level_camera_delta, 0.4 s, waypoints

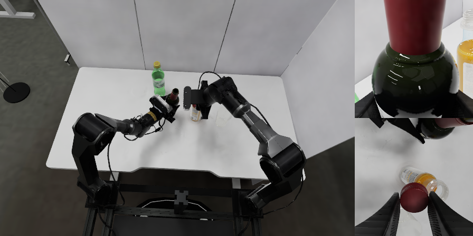R 93 696 427, -21 93 31, 2 -32 95, 29. L -11 799 499, 63 26 73, 70 22 -68, 61. Camera 940, 1 89 46, 100 -2 0

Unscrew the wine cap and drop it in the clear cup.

R597567521469603513487 L515528504481489483485
